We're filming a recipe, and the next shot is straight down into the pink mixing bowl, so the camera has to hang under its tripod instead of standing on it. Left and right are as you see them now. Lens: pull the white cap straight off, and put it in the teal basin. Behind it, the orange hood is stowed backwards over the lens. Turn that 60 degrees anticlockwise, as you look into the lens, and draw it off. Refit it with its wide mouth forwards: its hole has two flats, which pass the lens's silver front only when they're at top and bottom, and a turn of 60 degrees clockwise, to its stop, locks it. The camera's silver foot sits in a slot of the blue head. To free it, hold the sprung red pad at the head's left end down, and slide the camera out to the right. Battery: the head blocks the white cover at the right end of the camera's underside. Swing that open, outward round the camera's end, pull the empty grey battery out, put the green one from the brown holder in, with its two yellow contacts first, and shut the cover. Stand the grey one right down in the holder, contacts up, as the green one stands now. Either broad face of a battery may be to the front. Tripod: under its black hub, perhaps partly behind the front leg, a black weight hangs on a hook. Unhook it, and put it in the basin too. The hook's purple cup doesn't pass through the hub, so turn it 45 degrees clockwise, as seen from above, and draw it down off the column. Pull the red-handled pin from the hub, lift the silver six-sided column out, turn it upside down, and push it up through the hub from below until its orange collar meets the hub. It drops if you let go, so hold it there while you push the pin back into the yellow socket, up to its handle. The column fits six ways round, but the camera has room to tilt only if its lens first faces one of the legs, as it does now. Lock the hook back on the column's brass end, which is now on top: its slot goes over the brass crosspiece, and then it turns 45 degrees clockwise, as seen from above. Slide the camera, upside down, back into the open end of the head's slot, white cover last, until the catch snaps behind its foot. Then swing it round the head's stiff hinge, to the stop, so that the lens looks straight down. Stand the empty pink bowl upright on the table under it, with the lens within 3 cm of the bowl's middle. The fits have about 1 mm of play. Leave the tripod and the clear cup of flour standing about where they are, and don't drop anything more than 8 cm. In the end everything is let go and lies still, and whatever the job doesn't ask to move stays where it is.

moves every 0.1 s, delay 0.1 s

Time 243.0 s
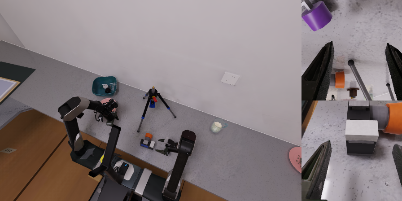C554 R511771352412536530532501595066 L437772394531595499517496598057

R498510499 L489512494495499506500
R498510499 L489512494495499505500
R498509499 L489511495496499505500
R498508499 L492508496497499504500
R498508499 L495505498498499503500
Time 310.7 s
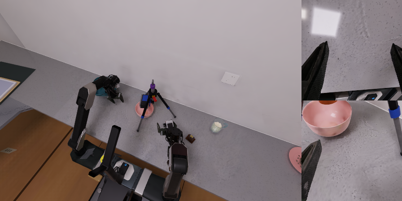C554 R523741382477527593597500524088 L438758433528596496595471489068

hold
hold
hold
hold
hold
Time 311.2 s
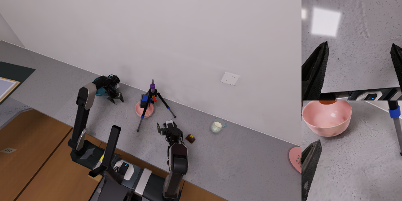C554 R523741382477527593597500524088 L438758433528596496595471489068

done
